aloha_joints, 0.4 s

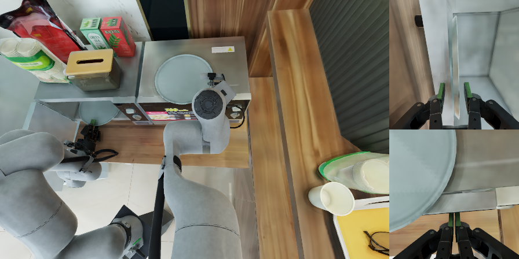R joints 29 23 2 -99 -2 148 4, 660 170 276, 38 22 -90, 49 -87 0, 1. L joints 52 42 21 -137 -142 86 79, 324 720 69, 88 47 -3, 3 2 100, 32. Camera 366 -9 956, 24 25 -94, 55 -83 -8
[0.900, 0.735, 0.361, -2.387, -2.473, 1.495, 1.383, 0.38, 0.510, 0.403, 0.031, -1.720, -0.031, 2.581, 0.073, 0.02]

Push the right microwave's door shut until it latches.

[0.900, 0.735, 0.361, -2.387, -2.473, 1.495, 1.383, 0.38, 0.517, 0.411, 0.024, -1.714, -0.040, 2.614, 0.092, 0.02]
